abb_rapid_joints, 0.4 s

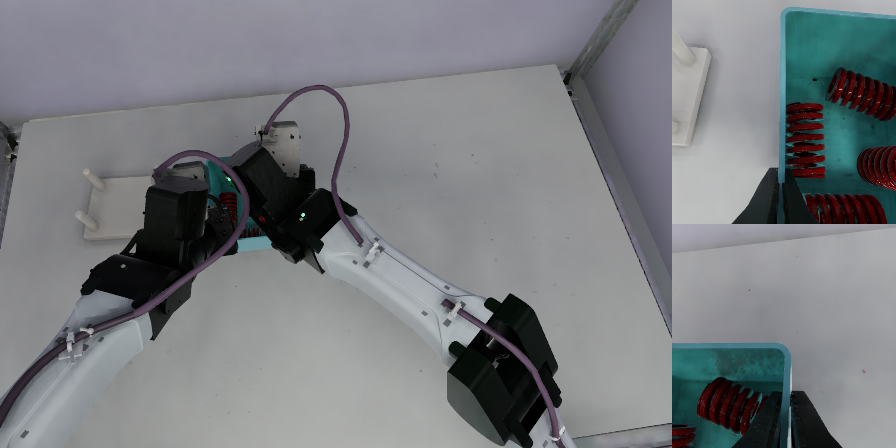R joints 40 139 123 -30 24 32, 530 47 119, 76 11 -64, 2 -99 -14, 4. L joints -23 105 76 -20 -11 -20, 465 150 120, 67 -6 -74, 0 -100 8, 3. Camera 151 -3 761, 40 -5 -92, -13 -99 0
T_ROB_R: MoveAbsJ [40.1,138.7,123.2,-30.1,23.9,32.5], vmax, fine, tool0;
T_ROB_R: g_MoveTo 3.7;
T_ROB_L: MoveAbsJ [-23.2,104.6,76.2,-20.3,-11.4,-20.0], vmax, fine, tool0;
T_ROB_L: g_MoveTo 3.4;

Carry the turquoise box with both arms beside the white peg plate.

T_ROB_R: MoveAbsJ [39.2,140.8,115.7,-21.8,23.8,34.9], vmax, fine, tool0;
T_ROB_R: g_MoveTo 0.0;
T_ROB_L: MoveAbsJ [-23.3,108.9,70.8,-10.6,-9.4,-21.3], vmax, fine, tool0;
T_ROB_L: g_MoveTo 0.0;
